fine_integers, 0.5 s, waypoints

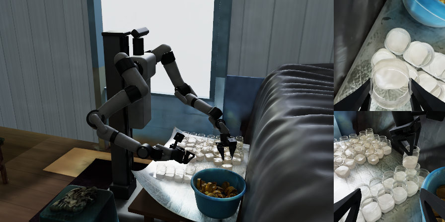R 355 -193 233, 56 79 -27, 82 -58 0, 74. L 549 -53 160, 19 -36 -92, -90 -44 -1, 45. Base. Camera 619 -1582 978, -25 91 -34, 97 26 0
35486,-19268,23270,-18980,-9827,-14409,7443,54896,-5334,15967,24457,-15364,5218,4486,0,0,0

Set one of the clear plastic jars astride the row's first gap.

35492,-19267,23264,-18980,-9847,-14424,7386,54836,-5393,15572,24448,-15328,5200,3913,-27,2,-1
